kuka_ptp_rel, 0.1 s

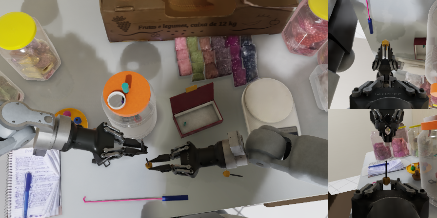R joints -50 34 -36 114 42 2 -28, 245 59 113, 7 97 -23, 97 -11 -20, 17. L joints 123 25 -50 -116 109 12 -47, 269 73 203, -22 -85 -48, 97 -13 -21, 12. Camera 100 53 980, 32 -6 -95, -17 -99 0

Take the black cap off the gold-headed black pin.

R: GRIP(1.8)
L: PTP_REL {A1 -0.67, A2 -0.27, A3 0.50, A4 -0.47, A5 -0.70, A6 -1.82, A7 0.16}
L: GRIP(0.0)
